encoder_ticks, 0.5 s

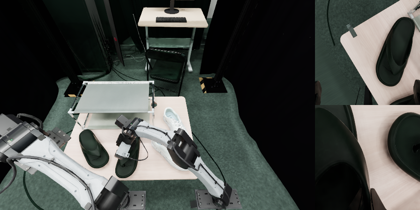R joints 56 141 120 -51 -30 -109, 233 269 54, -27 51 -82, 24 86 46, 8. L joints 60 76 97 -83 0 0, 140 468 311, 23 40 -89, 86 -51 0, 98. Camera -52 65 816, 63 -1 -78, -2 -100 0
2686,3651,3414,1468,1701,803,8,2731,2917,3155,1100,2052,2053,98

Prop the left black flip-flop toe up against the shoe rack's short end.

2673,3597,3513,1390,1663,1054,0,2731,2917,3155,1100,2052,2053,98
